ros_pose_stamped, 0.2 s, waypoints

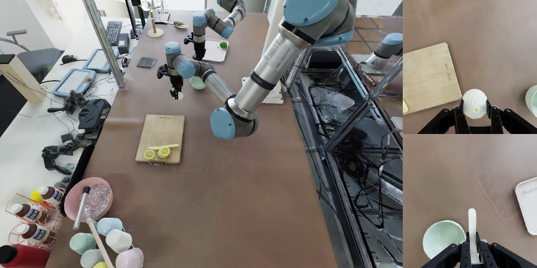R 436 -128 124, 0 0 -100, -50 -87 0, 15. L 548 210 136, 0 0 -100, -27 -96 -1, 49. Camera 375 1112 1012, 2 -58 -81, -100 -4 1
right_pose: {position: {x: 0.4365, y: -0.1278, z: 0.1243}, orientation: {x: 0.966, y: -0.257, z: -0.001, w: 0.000}}
right_gripper: {position: 0.0145}
left_pose: {position: {x: 0.5484, y: 0.2100, z: 0.1364}, orientation: {x: -0.991, y: 0.136, z: -0.001, w: 0.002}}
left_gripper: {position: 0.0485}

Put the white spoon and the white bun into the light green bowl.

right_pose: {position: {x: 0.4571, y: -0.0572, z: 0.1263}, orientation: {x: 0.967, y: -0.256, z: -0.001, w: 0.000}}
right_gripper: {position: 0.0002}
left_pose: {position: {x: 0.5360, y: 0.1841, z: 0.1386}, orientation: {x: -0.991, y: 0.136, z: -0.005, w: 0.000}}
left_gripper: {position: 0.0087}
